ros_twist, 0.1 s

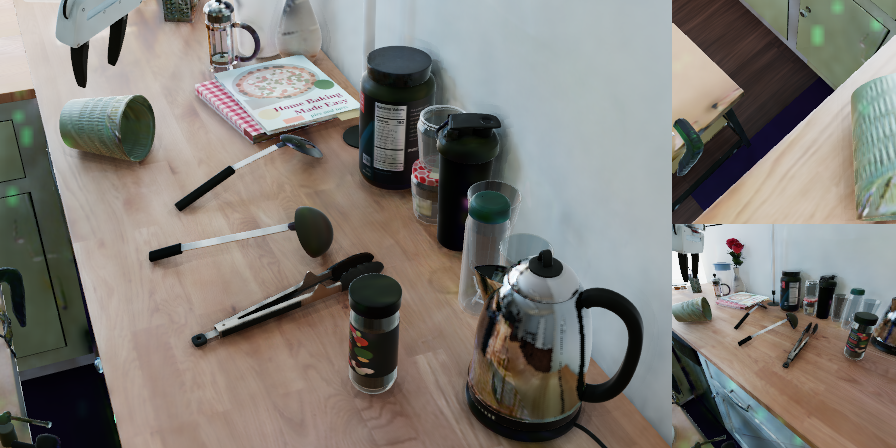R 350 252 238, -18 18 -97, 71 71 0, 86. Camera 154 -1156 893, 33 74 -58, 91 -41 0

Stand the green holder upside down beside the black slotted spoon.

twist: {linear: {x: -0.059, y: 0.126, z: -0.016}, angular: {x: -0.50, y: -0.54, z: 0.01}}
gripper: {position: 0.086}
